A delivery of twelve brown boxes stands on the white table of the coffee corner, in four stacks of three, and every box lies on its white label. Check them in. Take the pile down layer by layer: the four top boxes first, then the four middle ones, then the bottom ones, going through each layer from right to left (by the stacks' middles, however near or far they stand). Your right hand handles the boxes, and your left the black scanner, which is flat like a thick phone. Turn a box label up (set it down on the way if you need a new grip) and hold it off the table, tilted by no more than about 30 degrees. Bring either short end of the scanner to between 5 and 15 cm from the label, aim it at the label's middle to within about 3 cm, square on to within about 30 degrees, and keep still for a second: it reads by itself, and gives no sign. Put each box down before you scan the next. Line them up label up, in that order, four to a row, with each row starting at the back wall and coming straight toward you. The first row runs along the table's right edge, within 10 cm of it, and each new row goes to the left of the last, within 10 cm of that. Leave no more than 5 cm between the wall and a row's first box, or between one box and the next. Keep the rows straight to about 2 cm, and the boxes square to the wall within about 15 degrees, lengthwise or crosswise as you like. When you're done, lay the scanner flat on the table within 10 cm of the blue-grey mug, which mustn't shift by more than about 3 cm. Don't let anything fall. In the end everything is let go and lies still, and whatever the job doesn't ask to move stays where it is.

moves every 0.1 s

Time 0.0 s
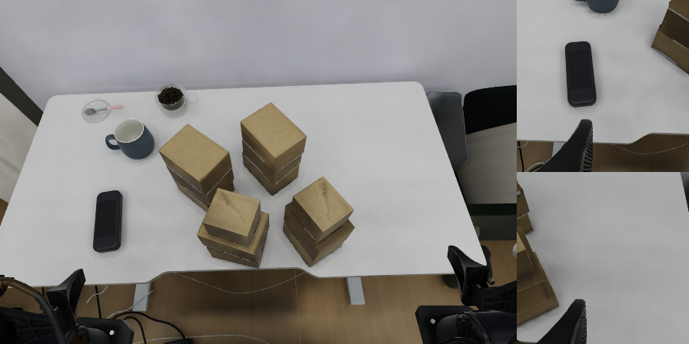C561 R577608278498563578599493509100 L426607268498567575600497506100

R491503509496494502500 L497508512494499501500
R483506519492488503500 L494515523489497501500
R475509526490484503500 L491521533485496502500
R471510528490484503500 L489522537485496502500
R468510527490486503500 L488522538486497501500
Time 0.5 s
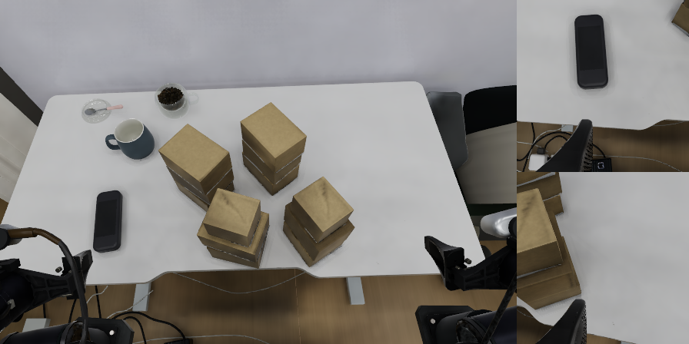C561 R569611285484572568596497526100 L423615277493580560599501511100

R467509525491486502500 L489522538487498500500
R465509523492487501500 L489523537488498499500
R464508522493488499500 L487524536488497500500
R464506522495492499500 L485524535488497499500
R465503523497493498500 L485523535489498499500
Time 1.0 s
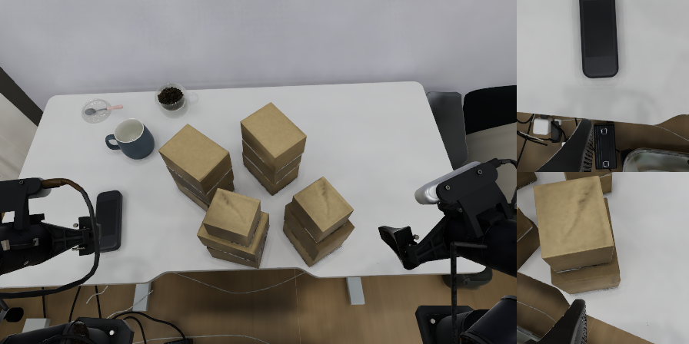C561 R555616292473581552590502544100 L418626290494591541599501513100

R464503522498493498500 L483522536490498499500
R463504521498492498500 L484522537491499499500
R462505520498493498500 L484523537491499499500
R461505519498493498500 L484523536491499498500
R462505518498493498500 L483524535491498498500
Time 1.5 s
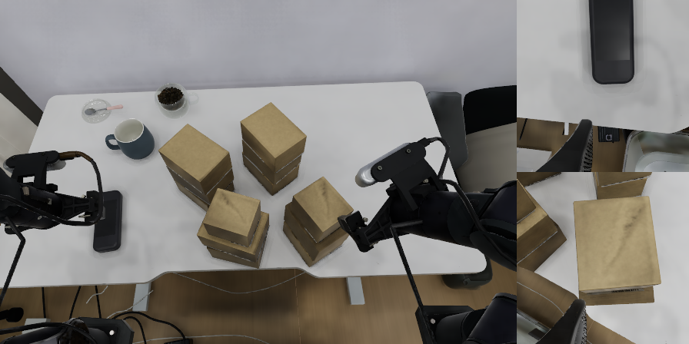C561 R540620299472585544585501553100 L411637303496597523599501514100

R462505518499494497500 L483525535491499498500
R474502513500496498500 L483526535492499498500
R486500509 L483526534492499499500
R494497505 L489517523495499499500
R496497504 L490516520495499499500
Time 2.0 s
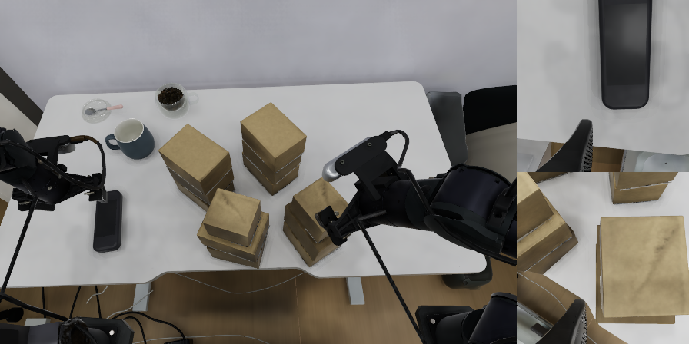C561 R533622301473587541583499556100 L406647314499599511599500515100

R496497505 L490516519495499499500
R497497505 L489517518495499499500
R497498504 L492512512496499499500
R498499502 L494510509496499499500
L494509508496499499500
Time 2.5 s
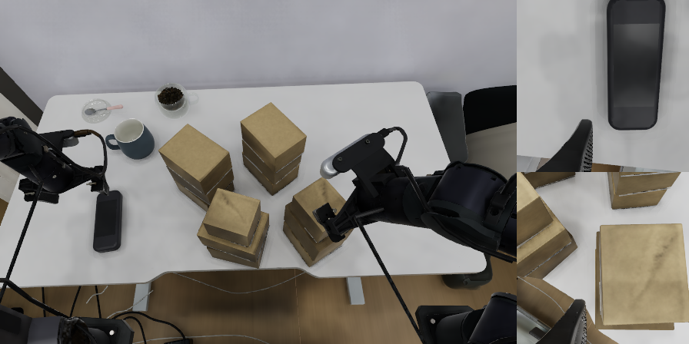C561 R532622302473587542583499556100 L402653320500600507599499516100

L494509508496499500500
L495508507497499500500
L496507506497500500500
L496506506
L496506506497499499500
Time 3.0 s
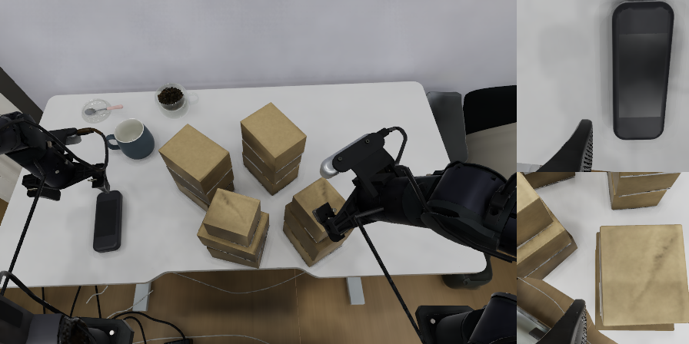C561 R532622302473586542583499556100 L401656323500600503599500516100

L496506505497499499500
L497504503
L498503501
L499502500
hold
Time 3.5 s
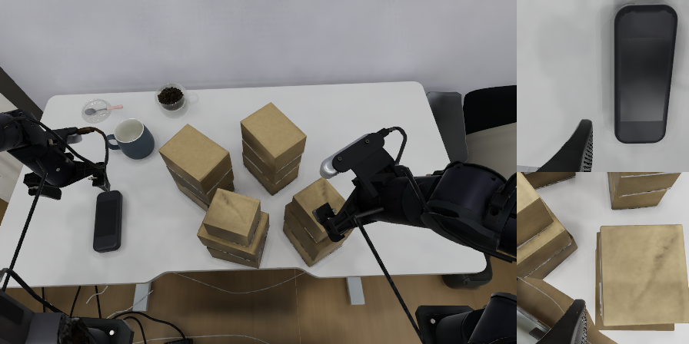C561 R532622302473586542583499556100 L400657324500600502599499516100

hold
hold
hold
hold
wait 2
R499510502 L499513498
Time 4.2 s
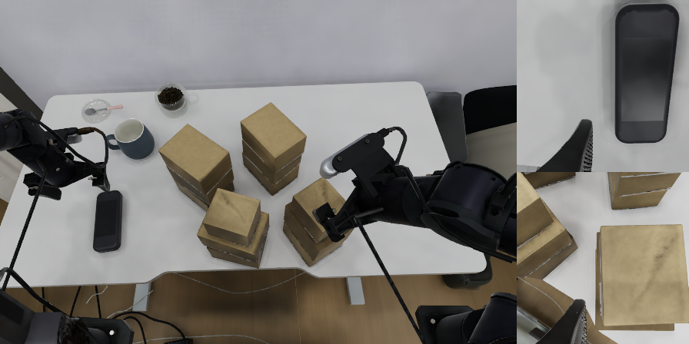C561 R532622303472586542583499556100 L400658324501600501599499516100

R497520505500499500500 L499527495500499500500
R497528505 L499537492
R498533504 L500541491
R500533504 L501540491
R501533504 L501540491
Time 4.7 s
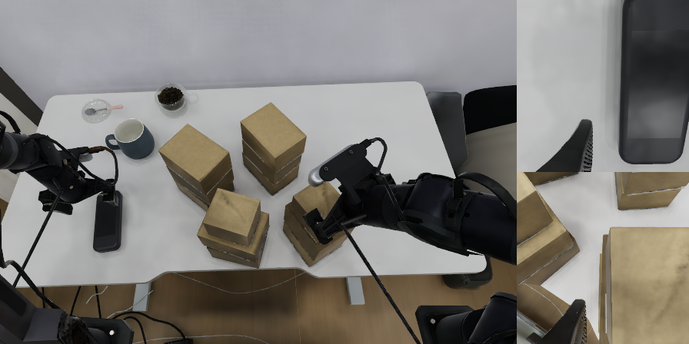C561 R529632305471586542581499558100 L400672320501600499598499517100

R501533504 L501540491
R501533504 L501540491
R501533503 L502539492
R501532503499500500500 L502537492
R502522501 L501524495
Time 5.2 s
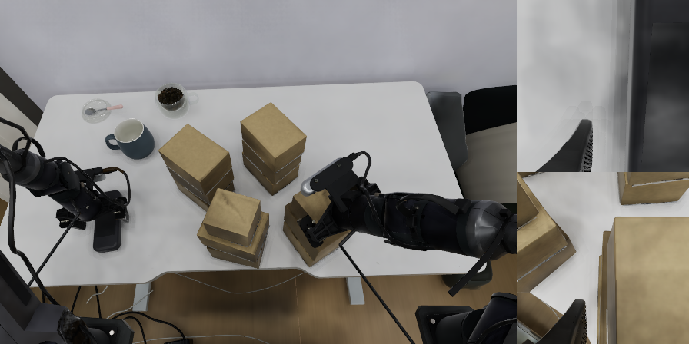C561 R528644307471586542581499558100 L401688317501600499599499517100

R503512499 L500512497
R505506498499501499460 L500503499501499500460
R507505497499501498460 L501501498501499500460
R507505497499501498460 L501501498500499500460
R507505497499501498478 L501501498500499500479
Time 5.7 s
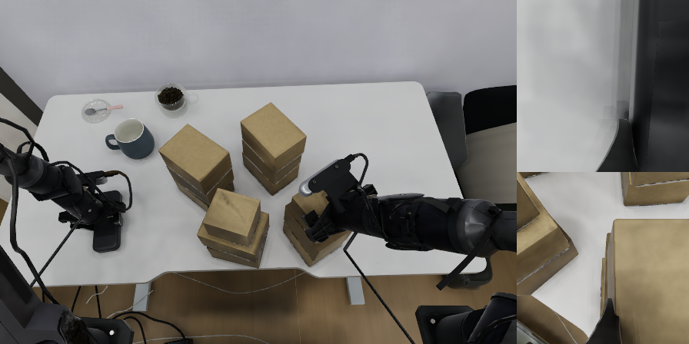C561 R527645307470585542581499559066 L401690316501600500599499517062

R507504497499501498480 L501500499500499500484
R506504498499501498480 L501500499500499500484
R506503498499501499480 L501500499500499500484
R509490501500501497490 L500486500
R511478503500500494490 L500471501
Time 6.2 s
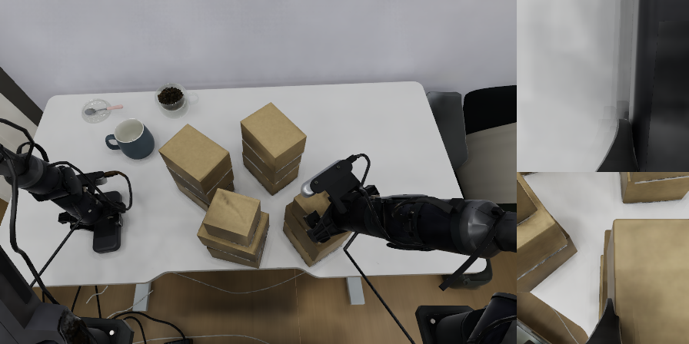C561 R529645307472586542581498558066 L401689315501600500598499518062

R521474509501498487490 L502460504502501501490
R525473515502496482490 L505454510504502501490
R526472519503494481490 L511455514506502501490
R528473520502494480490 L517457516507503501490
R529475517500493480490 L522458517509504500490
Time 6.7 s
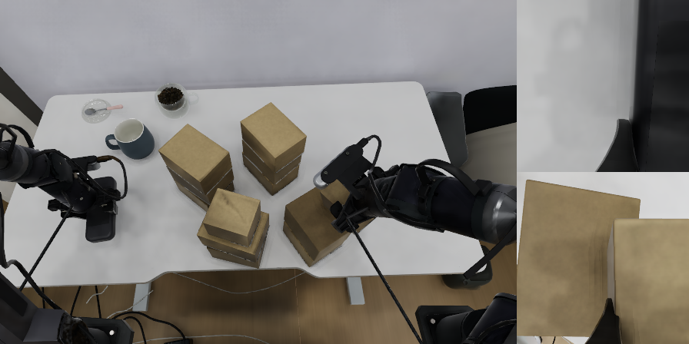C561 R543639310497592539574476563066 L404673319499600506599500516062

R529478514499493480490 L524459517510504500490
R526485511497492481490 L525459517510504500490
R523491510495491482490 L525459517510504500490
R521500509493489482490 L526459517510504499490
R520507509492488482490 L526460517511505499490
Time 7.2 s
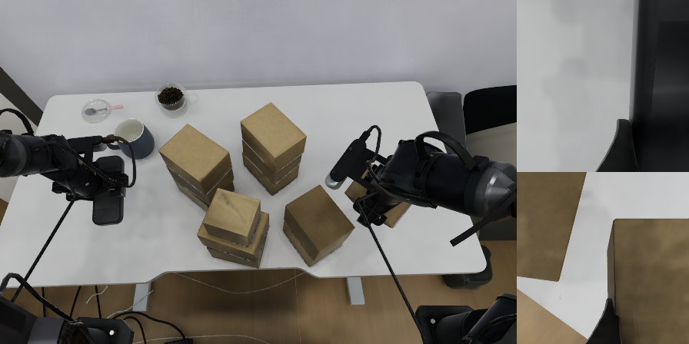C561 R555638312519593531557464574066 L413659325499598518599499511062

R522511508492489481490 L527460518511505498490
R525512508492490481490 L527459518512504498490
R528510509492491481490 L527458519512504498490
R530509509492491480490 L527457520512504498490
R532509509491491480490 L527457522512505497490
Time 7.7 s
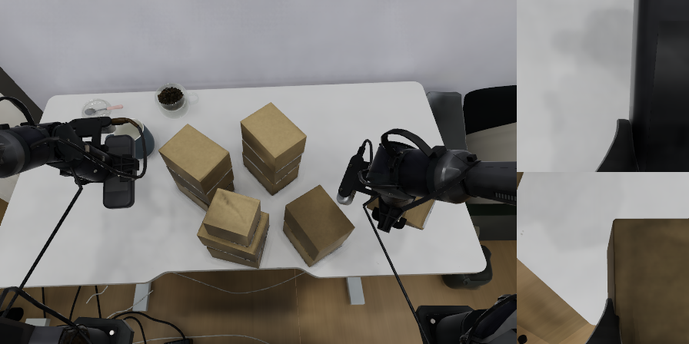C561 R568645311541589521537463585066 L423647330502596530600496505062

R534508510491492480490 L528455524513505497490
R536508511491492480490 L529455524513505496490
R538507513491492480490 L530455524514505496490
R538507515491491480490 L531455525514506496490
R539508516491491481490 L532456525514506496490
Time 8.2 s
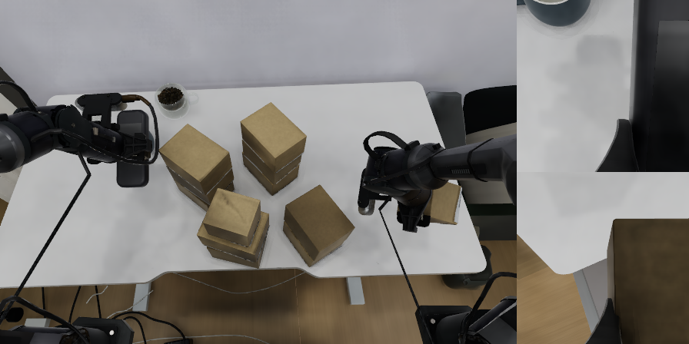C561 R584651313563577513518470594066 L434636337508591541600492498062

R537510516491491482490 L534456526514506496490
R536513516490491482490 L535457526514506495490
R534517515490490482490 L536458527515506495490
R531519515490490483490 L536458527517507495490
R528522514490490484490 L538460529518507494490
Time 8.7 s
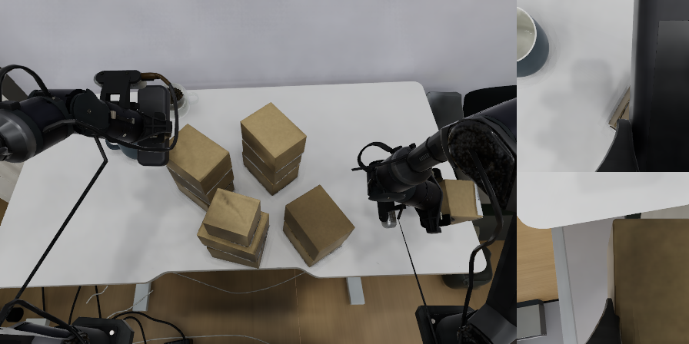C561 R599660316578562509499487599066 L447627344516585551599488489062

R526524514491491485490 L540462530519507494490
R523526512492491487490 L542465530521507494490
R520527510493492489490 L543469530521507494490
R512516510497495493490 L530474523516504495490
R506512511501497496490 L528476521516504496490
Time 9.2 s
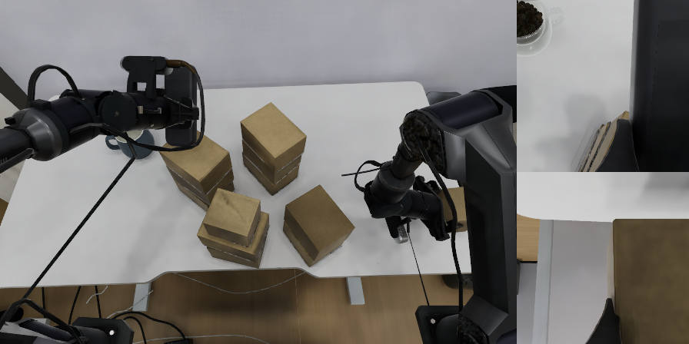C561 R607672316585552509487503599066 L460622352525574563597486479062

R502510511503498497490 L527476521516504495490
R502510510504499498490 L529475521517504496490
R501505510504499498490 L521477516514503497490
R500502510504500499490 L518477514512503497490
R500501510504500499490 L516478513511503497490
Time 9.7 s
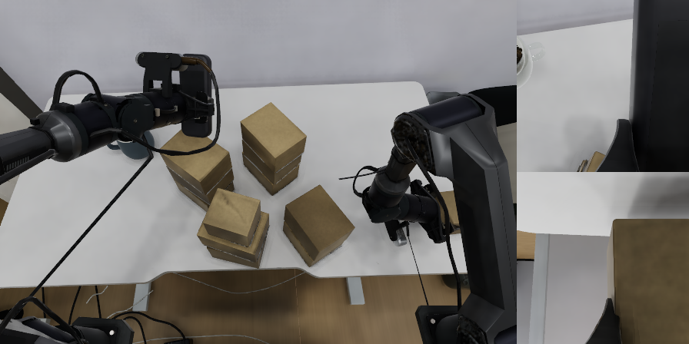C561 R608676316585551510486503599066 L468620356529565570595486474062

R499501510503500499490 L517478512511503497490
R499500510503500499490 L516477512511503497490
R499500509503500499490 L515477512511503497490
R499500509503500499490 L514477512511502497490
R499500509503500499490 L514477512511502497490
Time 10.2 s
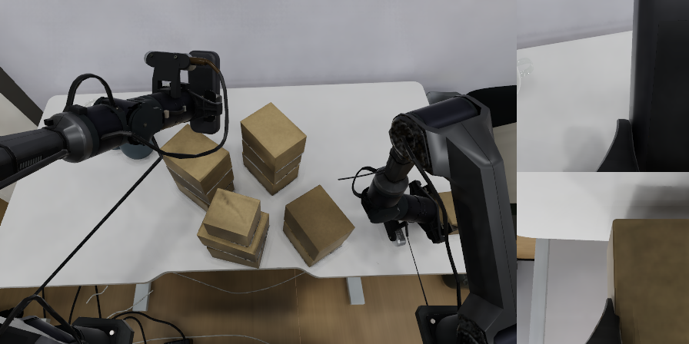C561 R608677316585551510486503599066 L472620358532561573595485471062

R499500509504500499490 L513476511510502498490
R499499509504500499490 L511477510509502498490
R499498509504500499490 L508477509508502499490
R499498510503499499490 L507477509508501499490
R499497510503499499490 L506477509508501498490
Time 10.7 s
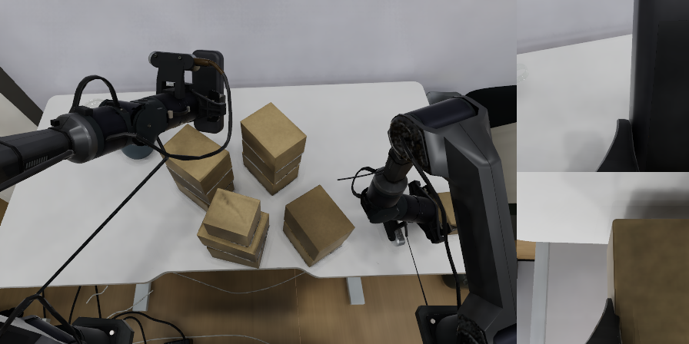C561 R608678317585551511487502599066 L473620358533560573594485470062

R499497508503499499490 L506476509508501498490
R500497505 L506476509508501498490
R500498502 L505480507507501499490
L503485505505501499490
L501490502
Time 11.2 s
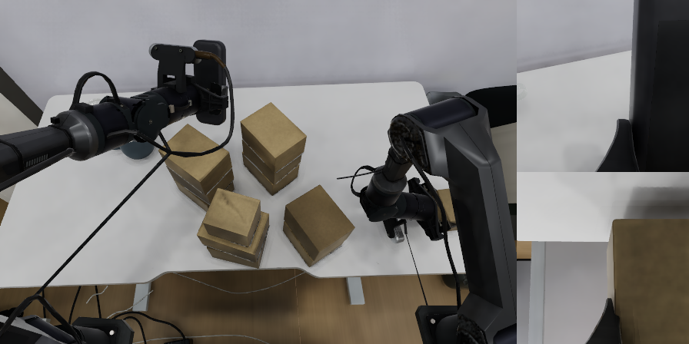C561 R608677318586550512486500599066 L475616360534555576594486468062

L500494501
L500496500
L500497500
hold
hold
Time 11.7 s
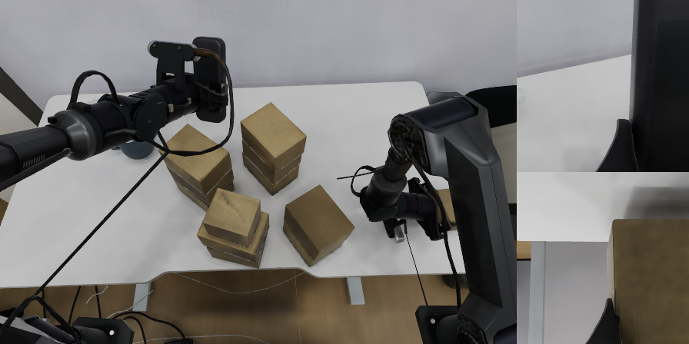C561 R608677318586550512486500599066 L475614360534554577594486468062

hold
hold
R500500501500500500535
R500500500500500500535
R500500500500500500525
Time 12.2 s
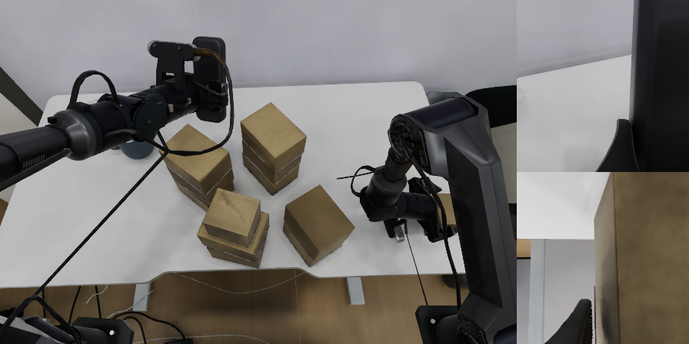C561 R608677318586549512486500599096 L475614360534554577594486468062

R500501500500500501506
hold
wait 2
R494488500 L509496507504501500490
R489474500 L519491515508503499490
R488463498500501501500 L527488520512505499490
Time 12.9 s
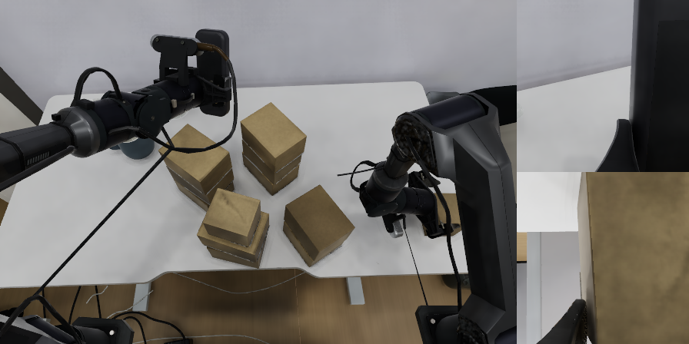C561 R605672321585551514486496599099 L478611363536549579593487466062

R489459493498502500500 L531490521513505498490
R496468491501510501500 L533492519513505498490
R502478491503517502500 L534492518513505497490
R505488492506521504500 L534491516513505498490
R507492495507523505500 L534490515514505498490
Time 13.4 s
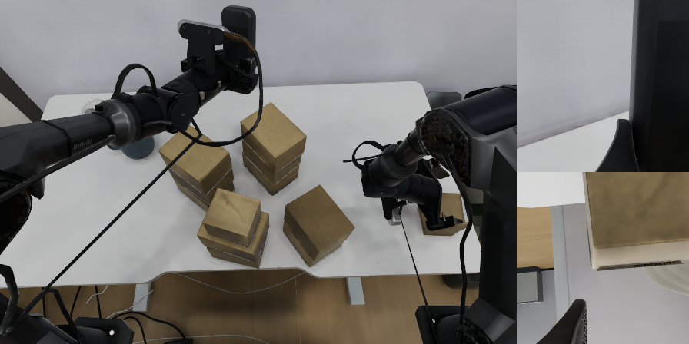C561 R604662319585553504502490600099 L491605371543532584590490458062

R506494497508524506500 L535490513514506498490
R506495498508524506500 L536490511514506497490
R505496498508524507500 L537490508515506497490
R505497498508523507500 L538490506515506496490
R505497499509523506500 L538491504515506496490
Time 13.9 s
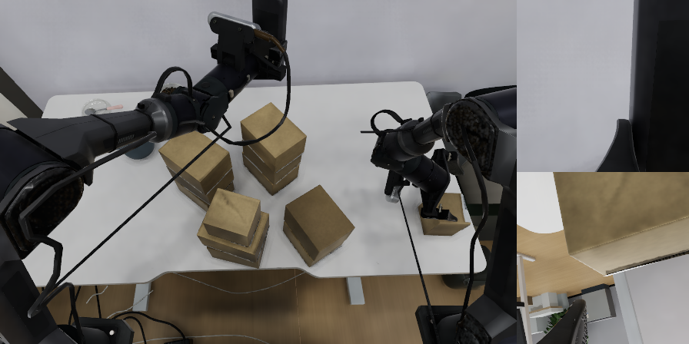C561 R606661320577562485534479592099 L506600376551512585586495449062

R504497499509523506500 L538491502516506496490
R504497499509524506500 L538491499516506495490
R504497499509524506500 L538490496516506495490
R504497499509525506500 L526495496511504497490
R504497499509525505500 L513499497506502499490
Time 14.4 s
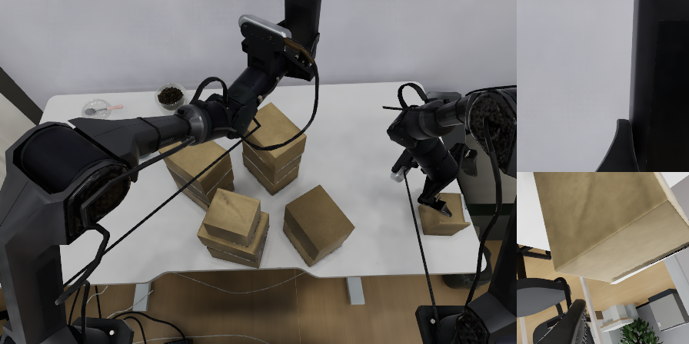C561 R607660321565570471562473573099 L519596376558493581581499442062

R504497500510525505500 L504502499
R503498500510525505500 L501503501
R503498501510525505500 L501504501
R503498501510525505500 L501504501
R503499502510525505500 L500504500
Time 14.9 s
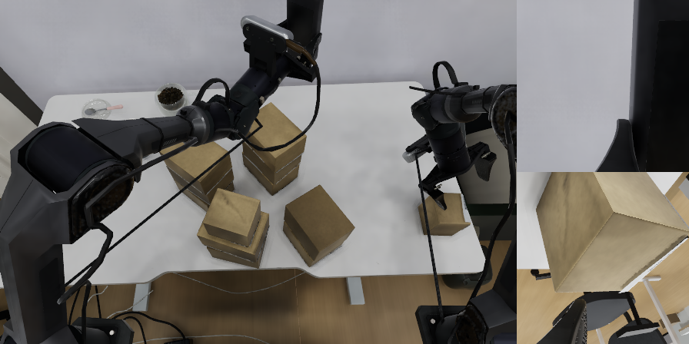C561 R609660321549578461584469545099 L520596376558492581581500442062

R503499502511525505500 L500503500
R502500503510525504500
R502500503510525504500
R502500504510525504500
R502501502509525504500
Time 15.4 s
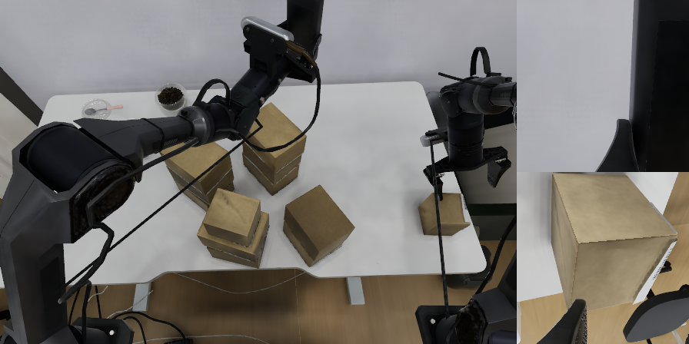C561 R610661322532585459595470511099 L520596376558491581581501442062

R502501502508525504500
R502501502508525504500
R502501501508526505500
R501501500507526505500
R500500500507526504500
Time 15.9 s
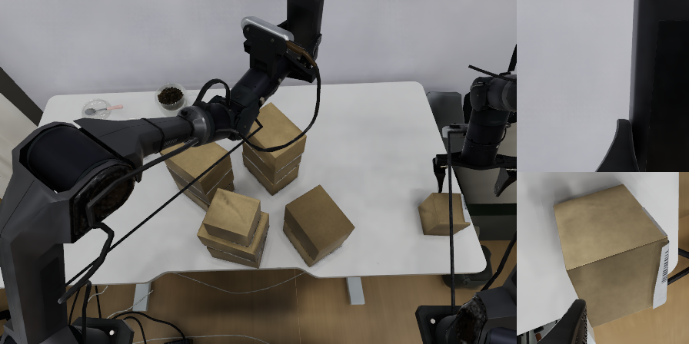C561 R611661322513590459594475476099 L520596376558491581581501442062

R500499500506526504500
R499498500506526504500
R500497500506526504500
R499496500506527504500
R499496499505527505500
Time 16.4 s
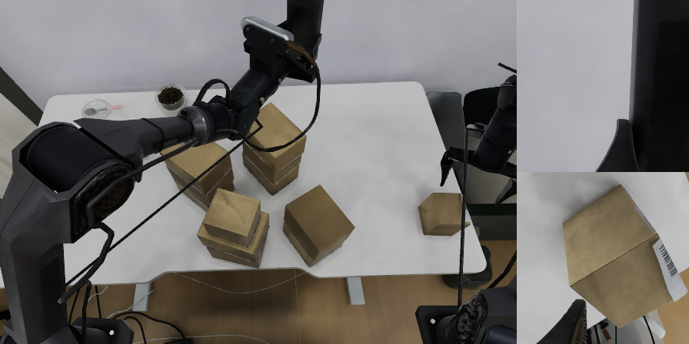C561 R611661321496593463580481444099 L520596376558491581581501442062

R499496499505527505500
R499497498504526506500
R499497497504526506500
R499497496503526506500
R498497496503526506500
